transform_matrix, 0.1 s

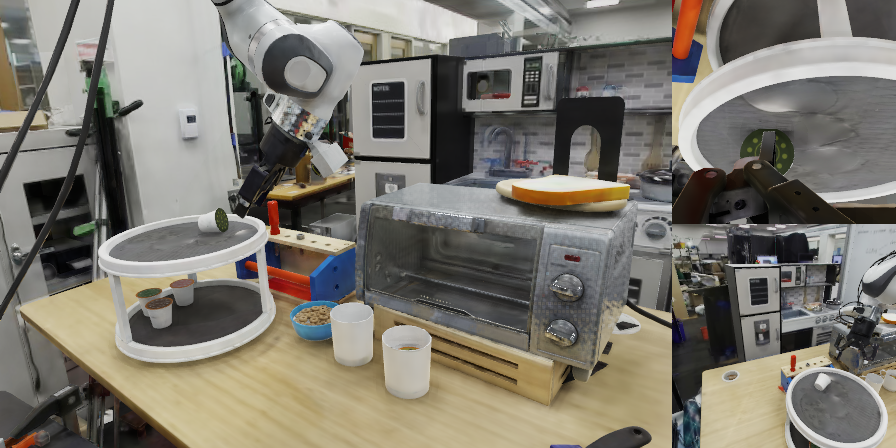R 556 143 238, -20 54 -82, -94 -35 0, 78. Camera -31 -427 433, 81 52 -28, 53 -85 -5
matrix: 0.291 -0.936 -0.200 0.556 -0.766 -0.353 0.537 0.143 -0.573 -0.003 -0.820 0.238; gripper: 0.078

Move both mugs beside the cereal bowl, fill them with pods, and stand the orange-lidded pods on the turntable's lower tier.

matrix: 0.203 -0.949 -0.240 0.585 -0.618 -0.315 0.721 0.201 -0.760 0.002 -0.650 0.237
